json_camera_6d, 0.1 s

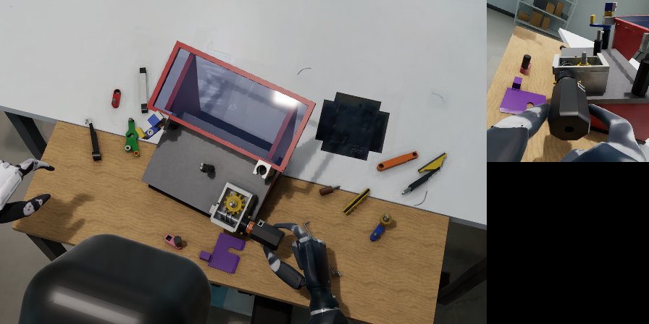R 53 144 1285, -80 -40 44, 43 -90 -4, 38, tips 2 86 169, 1 143 182, -12 97 120, -32 101 120, -51 103 119. L -343 37 1190, 65 -3 76, 18 -96 -19, 42, tips -14 103 157, -14 166 162, 5 116 106, 20 117 104, 41 119 105. Camera 1315, 0 -41 -91
{"right": {"position": [0.053, 0.144, 1.285], "rotation": [-0.411, -0.163, -0.897, 0.434, -0.900, -0.035], "gripper": 0.038, "thumb": [0.002, 0.086, 0.169], "index": [0.001, 0.143, 0.182], "middle": [-0.012, 0.097, 0.120], "ring": [-0.032, 0.101, 0.120], "little": [-0.051, 0.103, 0.119]}, "left": {"position": [-0.343, 0.037, 1.190], "rotation": [-0.736, -0.265, 0.623, 0.183, -0.964, -0.194], "gripper": 0.042, "thumb": [-0.014, 0.103, 0.157], "index": [-0.014, 0.166, 0.162], "middle": [0.005, 0.116, 0.106], "ring": [0.020, 0.117, 0.104], "little": [0.041, 0.119, 0.105]}}

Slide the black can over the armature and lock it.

{"right": {"position": [0.051, 0.143, 1.284], "rotation": [-0.410, -0.158, -0.898, 0.431, -0.902, -0.038], "gripper": 0.000, "thumb": [0.002, 0.086, 0.169], "index": [0.001, 0.143, 0.182], "middle": [-0.012, 0.097, 0.120], "ring": [-0.032, 0.101, 0.120], "little": [-0.051, 0.103, 0.119]}, "left": {"position": [-0.343, 0.037, 1.190], "rotation": [-0.736, -0.265, 0.623, 0.183, -0.964, -0.194], "gripper": 0.040, "thumb": [-0.014, 0.103, 0.157], "index": [-0.014, 0.166, 0.162], "middle": [0.005, 0.116, 0.106], "ring": [0.020, 0.117, 0.104], "little": [0.041, 0.119, 0.105]}}
